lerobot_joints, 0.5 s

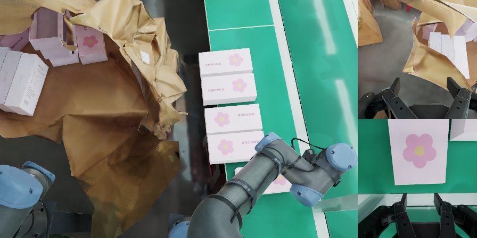R joints -130 -97 -121 -52 90 -141, 264 -704 79, 0 0 -100, 99 17 0, 53. L joints -24 -66 -102 -88 65 61, 372 540 426, 48 3 -87, 3 -100 -2, 87. Camera 55 -333 1228, 31 9 -95, 10 -99 -6
{"right_j1.pos": -130.4, "right_j2.pos": -96.5, "right_j3.pos": -121.5, "right_j4.pos": -52.2, "right_j5.pos": 89.9, "right_j6.pos": -141.0, "right_grip.pos": 60, "left_j1.pos": -23.6, "left_j2.pos": -65.8, "left_j3.pos": -102.0, "left_j4.pos": -87.7, "left_j5.pos": 64.5, "left_j6.pos": 61.0, "left_grip.pos": 100}

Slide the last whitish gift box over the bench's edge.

{"right_j1.pos": -130.4, "right_j2.pos": -99.0, "right_j3.pos": -122.8, "right_j4.pos": -48.6, "right_j5.pos": 89.8, "right_j6.pos": -141.0, "right_grip.pos": 61, "left_j1.pos": -23.6, "left_j2.pos": -65.8, "left_j3.pos": -102.0, "left_j4.pos": -87.7, "left_j5.pos": 64.5, "left_j6.pos": 61.0, "left_grip.pos": 100}
